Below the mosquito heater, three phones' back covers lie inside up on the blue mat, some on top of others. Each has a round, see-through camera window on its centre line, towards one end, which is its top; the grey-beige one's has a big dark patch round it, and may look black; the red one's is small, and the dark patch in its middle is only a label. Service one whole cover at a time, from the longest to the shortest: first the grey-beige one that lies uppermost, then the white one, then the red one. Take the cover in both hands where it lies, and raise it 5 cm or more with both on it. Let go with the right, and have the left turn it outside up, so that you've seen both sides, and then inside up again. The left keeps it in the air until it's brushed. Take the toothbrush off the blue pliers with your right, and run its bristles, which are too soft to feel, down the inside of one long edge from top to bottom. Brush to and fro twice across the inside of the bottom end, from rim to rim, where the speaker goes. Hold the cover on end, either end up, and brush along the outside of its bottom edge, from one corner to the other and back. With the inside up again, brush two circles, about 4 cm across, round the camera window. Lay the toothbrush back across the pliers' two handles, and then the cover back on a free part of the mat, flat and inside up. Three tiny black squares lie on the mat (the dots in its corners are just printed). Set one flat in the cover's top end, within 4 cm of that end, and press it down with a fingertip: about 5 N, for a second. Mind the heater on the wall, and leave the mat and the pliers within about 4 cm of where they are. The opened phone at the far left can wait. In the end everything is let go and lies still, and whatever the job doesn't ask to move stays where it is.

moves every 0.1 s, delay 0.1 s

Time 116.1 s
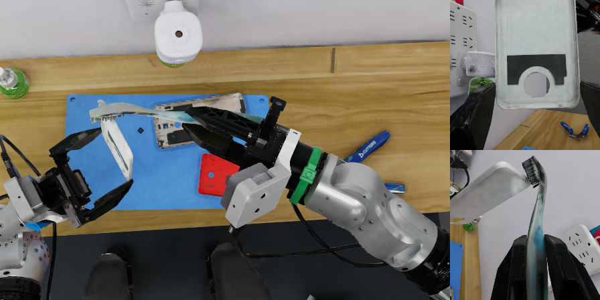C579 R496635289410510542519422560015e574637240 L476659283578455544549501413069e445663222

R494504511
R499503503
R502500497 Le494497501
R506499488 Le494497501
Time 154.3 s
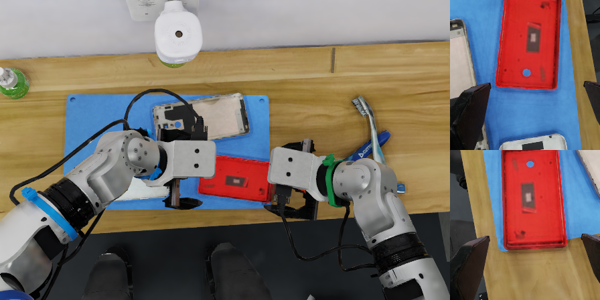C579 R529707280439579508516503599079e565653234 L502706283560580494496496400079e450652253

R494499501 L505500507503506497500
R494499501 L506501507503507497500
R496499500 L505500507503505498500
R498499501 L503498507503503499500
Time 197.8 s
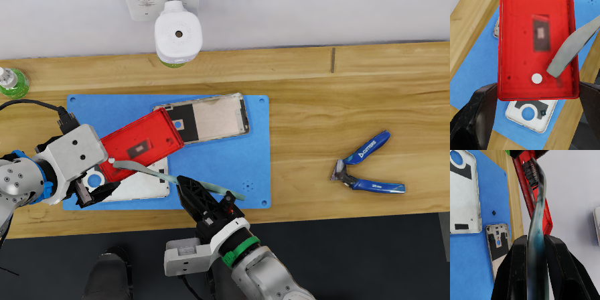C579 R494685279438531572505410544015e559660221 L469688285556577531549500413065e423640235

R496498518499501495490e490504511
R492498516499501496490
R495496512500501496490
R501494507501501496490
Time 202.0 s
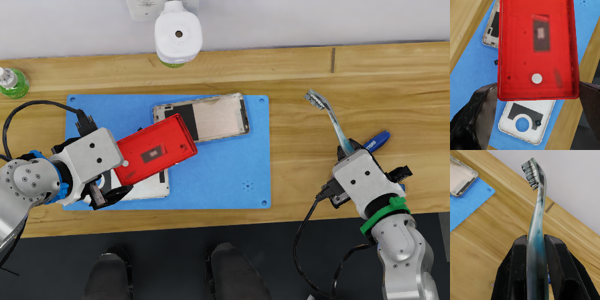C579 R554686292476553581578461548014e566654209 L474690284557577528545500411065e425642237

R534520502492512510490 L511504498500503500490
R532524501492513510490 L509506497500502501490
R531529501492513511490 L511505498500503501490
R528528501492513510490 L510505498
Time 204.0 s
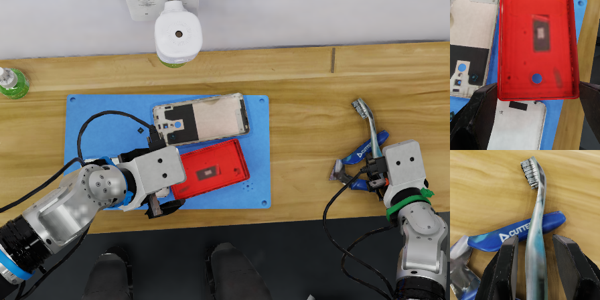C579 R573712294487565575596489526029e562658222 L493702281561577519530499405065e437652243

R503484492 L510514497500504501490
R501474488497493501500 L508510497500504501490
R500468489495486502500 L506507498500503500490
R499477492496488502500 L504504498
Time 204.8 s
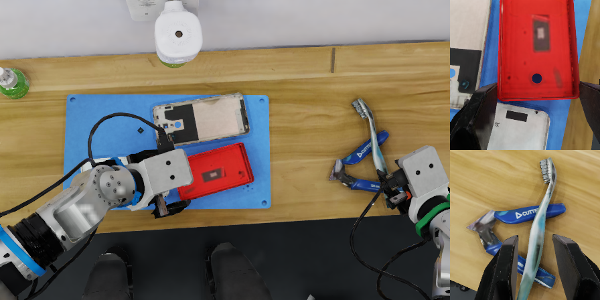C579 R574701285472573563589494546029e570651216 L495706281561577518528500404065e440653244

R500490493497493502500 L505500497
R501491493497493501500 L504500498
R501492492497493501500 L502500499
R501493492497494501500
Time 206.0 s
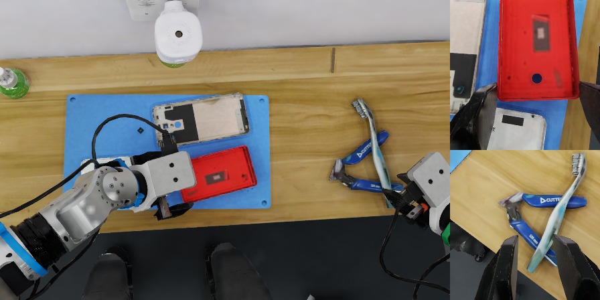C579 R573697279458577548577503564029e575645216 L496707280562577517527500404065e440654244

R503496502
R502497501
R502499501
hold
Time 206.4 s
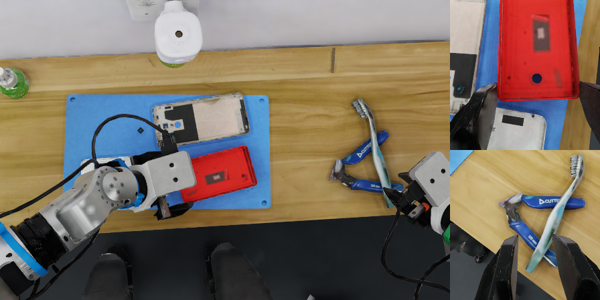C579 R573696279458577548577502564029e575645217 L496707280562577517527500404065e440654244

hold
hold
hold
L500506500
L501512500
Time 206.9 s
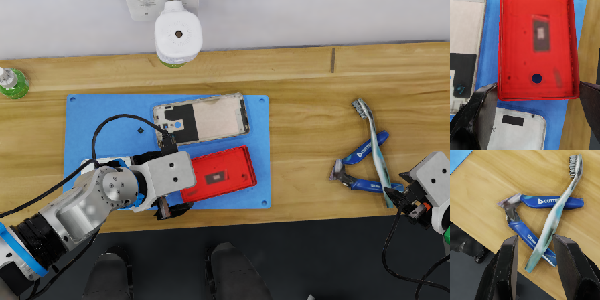C579 R574696279458577548577502563029e575645217 L496707280562577517527500404065e440654244

L500515500
L499515499
L499513499
L499512499
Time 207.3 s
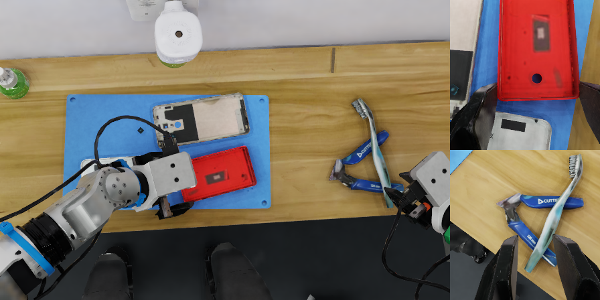C579 R574696279458577548577502563029e575645217 L496711281562577517527500404065e442655244

L499509498
L499507498
L500504497
L500502497
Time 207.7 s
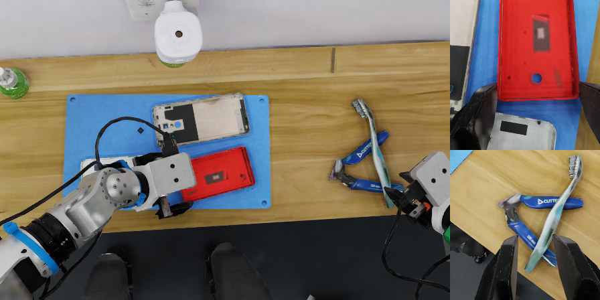C579 R574696279458577548577502563029e575645217 L496713281562577517527500404065e443656244

L500502497500501500514
L500501498500501500512
L500501498500500500510
L499502498
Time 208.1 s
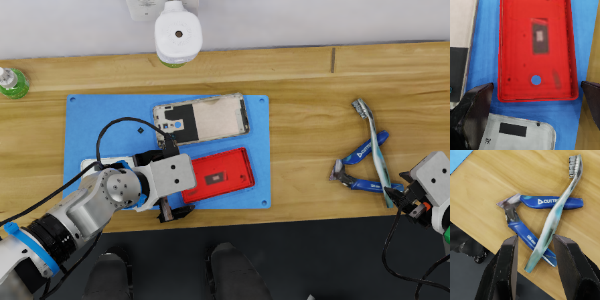C579 R574696279458577548577502563029e575645217 L496713281562577517526501403075e444656244

L499501499
hold
hold
L499491499
L497482499
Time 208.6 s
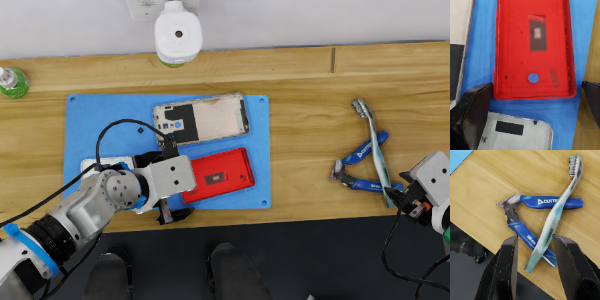C579 R574696279458577548577502563029e575645217 L496714280562577517526500403076e443656243

L492474507499492500460
L488470516498483500460
L482477526497478501460
L477484530497477502477
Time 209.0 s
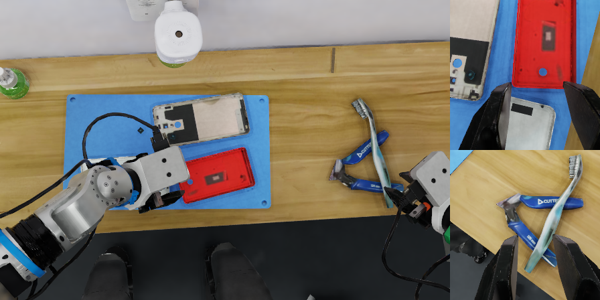C579 R574696279458577548577502563029e575645217 L492706283558578523536500407038e440654243

L481492524498484501490
L482498523499485501500
L481502524499485501500
L480503525499484502500
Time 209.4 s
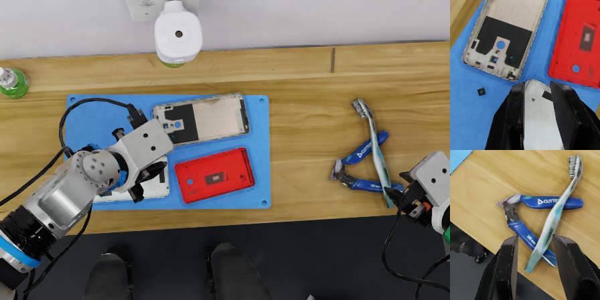C579 R574696279458577548577502563029e575645217 L486704291550581531553500416021e439653244

L486502518499489501500
L490504514499490500500
L491505512499491500500
L492504512500491500500
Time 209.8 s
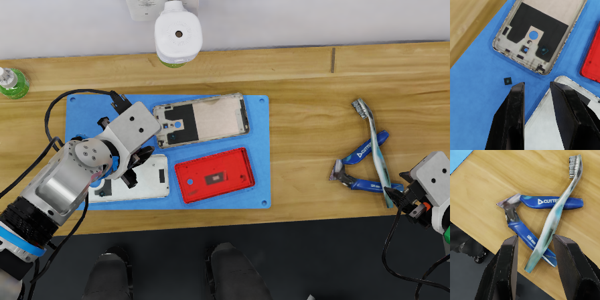C579 R574696279458577548577502563029e575645217 L481706296544582536564499423021e441653246

L493502512500492500500
L494502511500493500500
L494502510500493500500
L496501508501495500500
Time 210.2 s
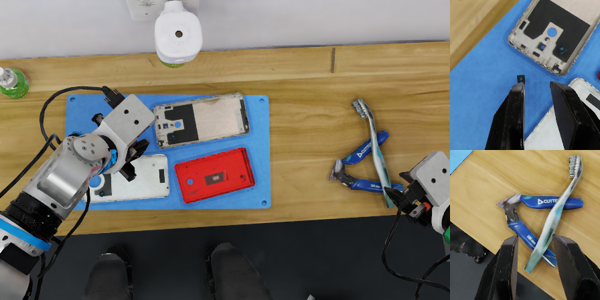C579 R574696279458577548577502563029e575645217 L478708299540583539570500429021e443654246

L497501508501495499500
L497502508500494500500
L498501506500495500500
L499499505500497500500
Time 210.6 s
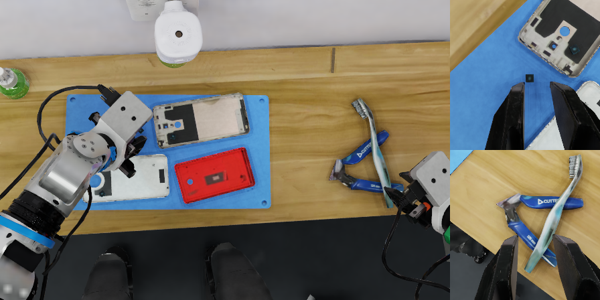C579 R574696279458577548577502563029e575645217 L477710300537584541574500433021e444654247

L499498503
L500498503
L500498503
L500498503
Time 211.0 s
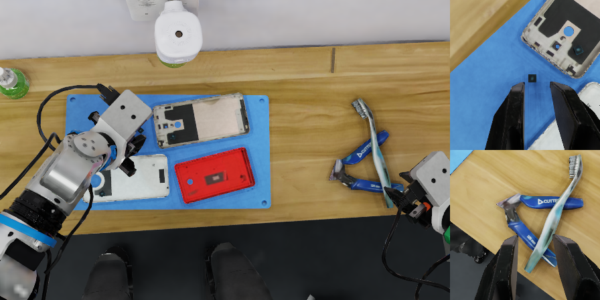C579 R574696279458577548577502563029e575645217 L477710301536584541575500434021e444654247

L500498502
L501499502
hold
hold
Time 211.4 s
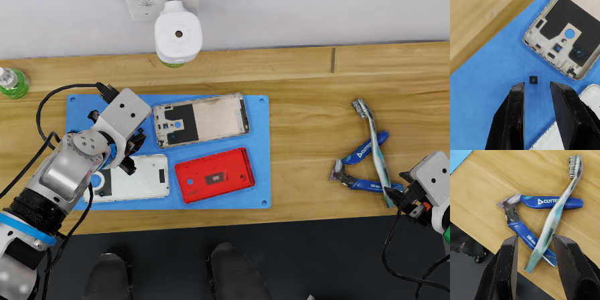C579 R574696279458577548577502563029e575645217 L477709301536584541575500434021e445654247

hold
hold
L501505502501501499495
L502510504501501499495
L501512504
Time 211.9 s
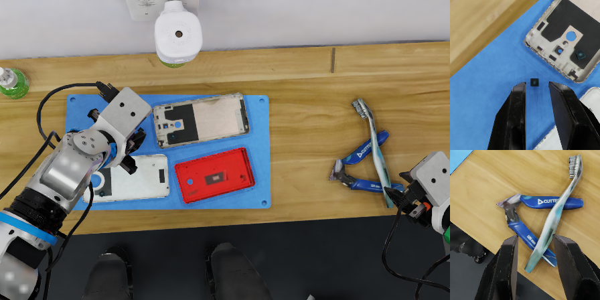C579 R574696279458577548577502563029e575645217 L477710302537583542576499435018e445654247

L499513501
L497511499
L498510499
L499507499
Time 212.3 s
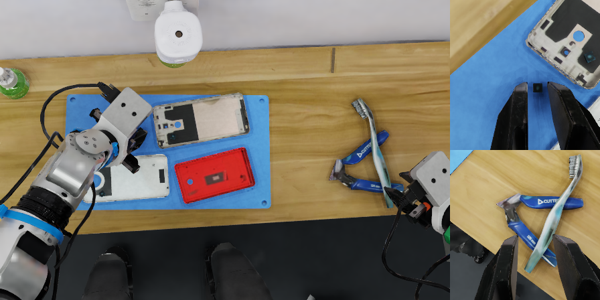C579 R574696279458577548577502563029e575645217 L477714303538582543576499435017e447655248

L499506498
L500504498
L500503498
L500504497500501501484
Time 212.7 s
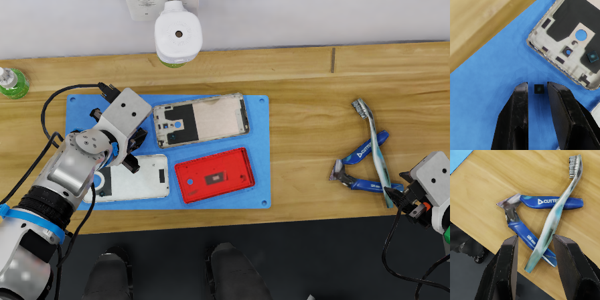C579 R574696279458577548577502563029e575645217 L478714303538582543576499435016e448655248

L500504497500501501484
L500504496499502501495
L500503496499501501495
L500503496499501501495
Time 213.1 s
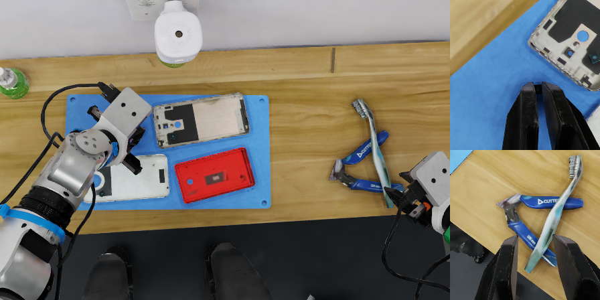C579 R574696279458577548577502563029e575645217 L477714304538582543576499434007e448655248

L500497496
L500490496
L511484489498506500495
L521480483498510499495
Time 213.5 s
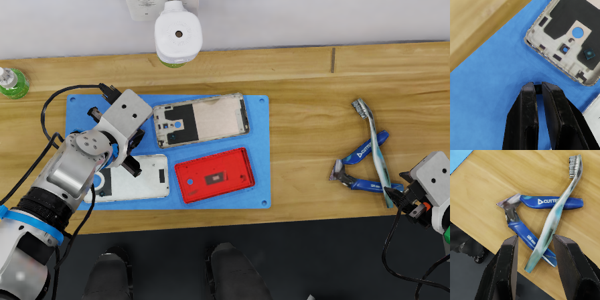C579 R574696279458577548577502563029e575645217 L478713302538583542574500433007e447655248

L527481478498512499495
L529488475498512499495
L528494476499511499495
L525498478499509499495
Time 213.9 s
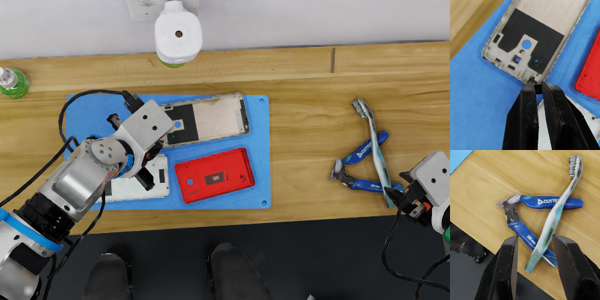C579 R574696279458577548577502563029e575645217 L486708295544583534565498424007e445654247

L522498482499507499495
L517500486499506499495
L513502489499506499495
L511503490499505499495
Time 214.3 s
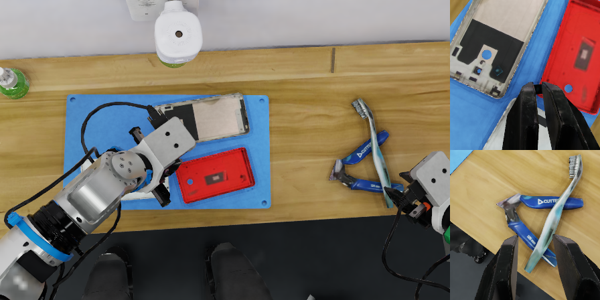C579 R574696279458577548577502563029e575645217 L493708289547583529558496418007e446656246

L510502492500505499495
L508502494500504500495
L507502494500504500495
L507502495500503500495
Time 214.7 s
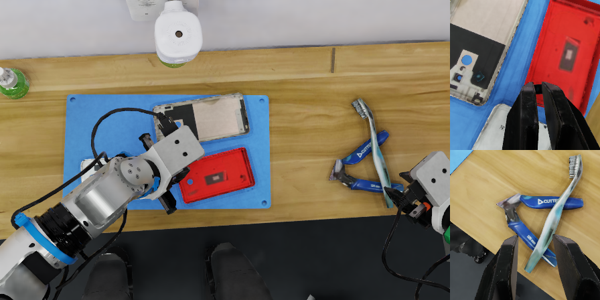C579 R574696279458577548577502563029e575645217 L497709286549583526553495416007e447656246

L505502496500503500495
L504501498
L502501499
hold
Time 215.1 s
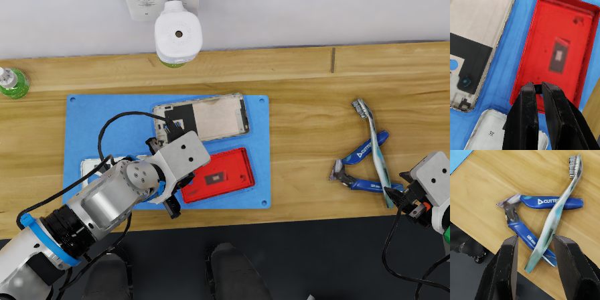C579 R574696279458577548577502563029e575645217 L498709285550583524551494414007e448656246

hold
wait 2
L502504501501501499495
L503507502
L502509502
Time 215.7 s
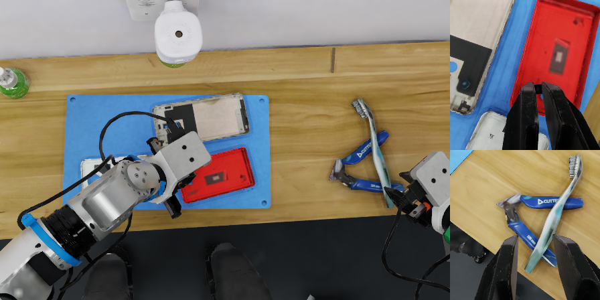C579 R574696279458577548577502563029e575645217 L499710285551583524550495414007e449657246

L501506501500501500495
L501506501
L500507501
L499506501
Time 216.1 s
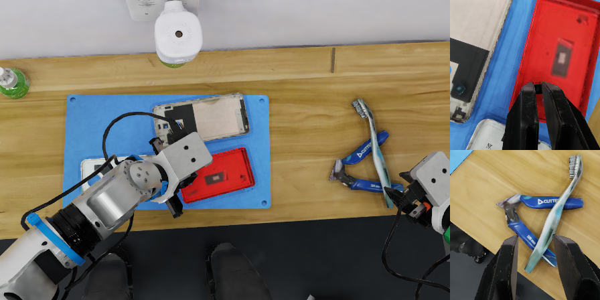C579 R574696279458577548577502563029e575645217 L499713285551582524550494413007e450657246

L500504500
L500504500
L500503500
L499502499
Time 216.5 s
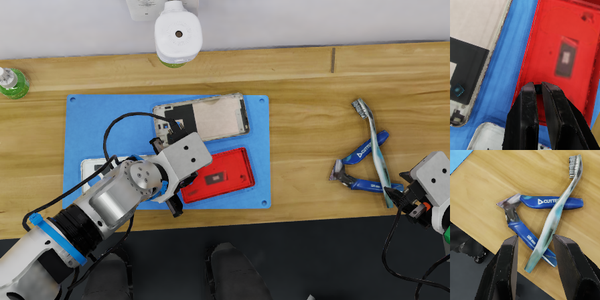C579 R574696279458577548577502563029e575645217 L500714286552582525550495413007e450657246

L498502498
L499502498
L499502498499500501514
L499502498499500501511
L499502499500500501507
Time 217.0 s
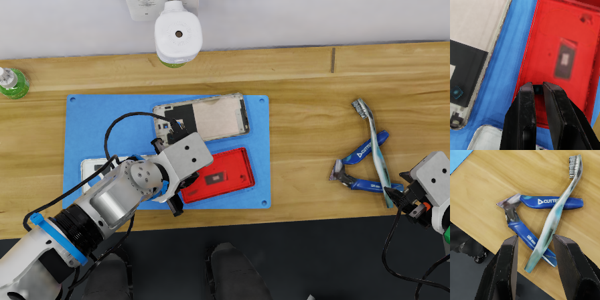C579 R574696279458577548577502563029e575645217 L500714286552582524549494413013e451657246

L497502500
L497502500
L497502500
L497502500
L497501500
L497501500
L497501500
L497502500
L498501500
L498501500
L498501500
L498496500
L498490500
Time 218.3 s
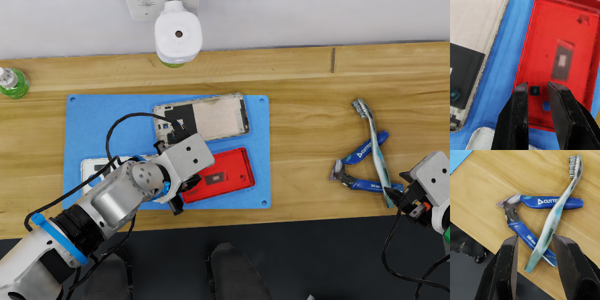C579 R574696279458577548577502563029e575645217 L500714286552582524549495413016e451657246

L500490498
L506491498499500497500
L510493499500501495500
L509496499500501496500
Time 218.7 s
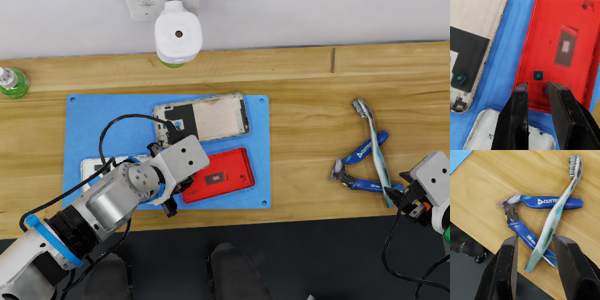C579 R574696279458577548577502563029e575645217 L497713285548584524550496413016e449657246

L510496500501501496500
L509495501501501496500
L509495501501501496500
L509494501500501496500
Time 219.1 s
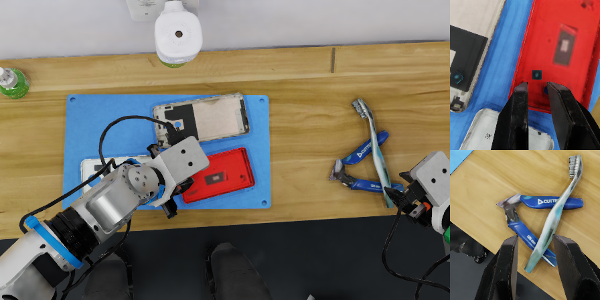C579 R574696279458577548577502563029e575645217 L497714284548584524550496413016e449657245

L509494501500501496500
L509495501500501496500
L508495501501501497500
L506496502
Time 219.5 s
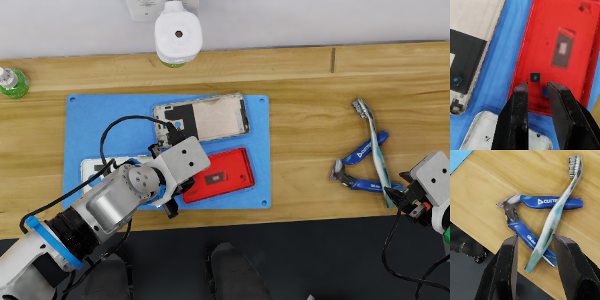C579 R574696279458577548577502563029e575645217 L498713284550583524549496413016e449657245

L503497501
L502498501
L502498500
hold
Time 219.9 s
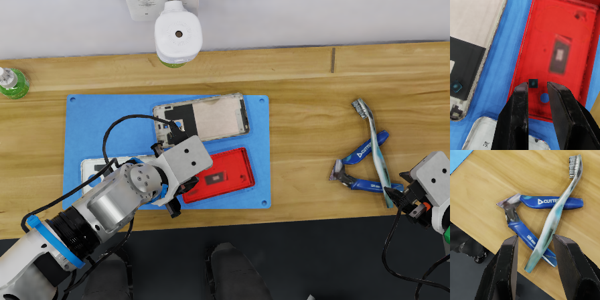C579 R574696279458577548577502563029e575645217 L499713285551583524549495413016e449657245

hold
L500501500499500500493
L501501500499500500493
hold
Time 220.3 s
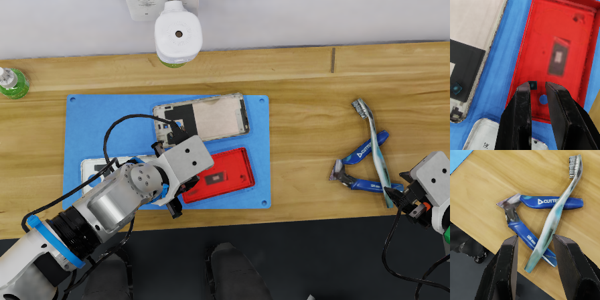C579 R574696279458577548577502563029e575645217 L500712285551582524549495413012e449657246

L500502499
L501502499
L500503500
L500503500
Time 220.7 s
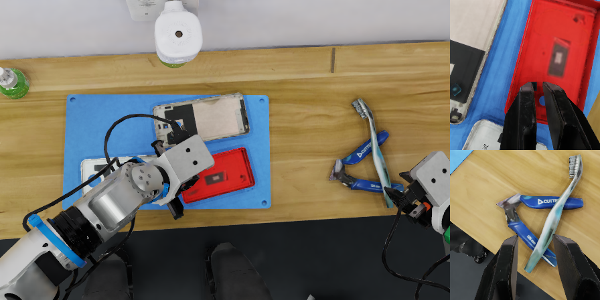C579 R574696279458577548577502563029e575645217 L500713285551583524549495413009e450657246

L500503500
L500504500
L500505499
L499504499
